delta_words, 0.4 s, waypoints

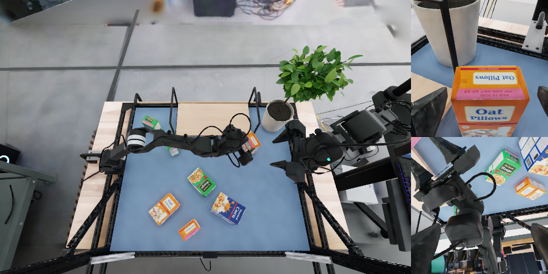R 227 579 207, -61 78 12, -26 -5 -96, 79. L 196 790 335, 82 43 38, 43 0 -90, 79. Camera 920, 0 91 41, 100 0 0

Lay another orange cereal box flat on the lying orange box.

R tipaway 0 open 1 L right 21 down 31 away 10 tipaway 0 open 1
